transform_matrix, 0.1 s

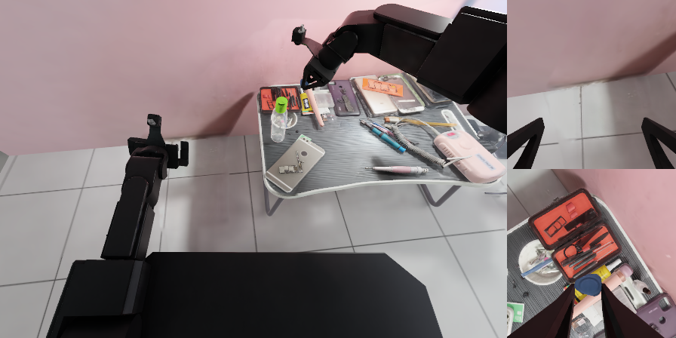R 735 -117 83, 22 35 -91, 87 -49 3, 27. L 602 285 -20, 82 12 -56, 3 -98 -17, 99. Base. Camera 218 25 503, 50 1 -87, 0 -100 -1
right matrix: 0.440 0.870 0.224 0.735 0.798 -0.493 0.347 -0.117 0.412 0.026 -0.911 0.083; gripper: 0.027
left matrix: 0.571 0.028 0.821 0.602 -0.125 -0.985 0.120 0.285 0.811 -0.171 -0.559 -0.020; gripper: 0.099
base: 0.000 0.000 0.000

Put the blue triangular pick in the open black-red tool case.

right matrix: 0.489 0.835 0.253 0.742 0.758 -0.550 0.350 -0.088 0.431 0.021 -0.902 0.081; gripper: 0.020
left matrix: 0.571 0.028 0.820 0.602 -0.125 -0.985 0.120 0.285 0.811 -0.172 -0.559 -0.020
